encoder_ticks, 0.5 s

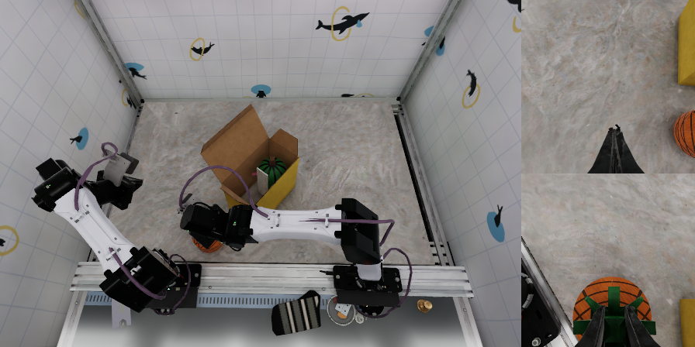R joints 84 110 91 -33 18 21, 120 188 171, 38 54 -75, 82 -57 1, 13. L joints 47 62 69 -86 43 72, 198 352 262, 61 -35 -71, -49 -87 1, 0. Camera -165 -14 946, 50 4 -87, 2 -100 -3
3003,3295,3084,1669,2251,2282,13,2579,2754,2838,1070,2541,2869,0

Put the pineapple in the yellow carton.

3002,3292,3147,1606,2248,2281,0,2579,2754,2838,1070,2541,2869,0
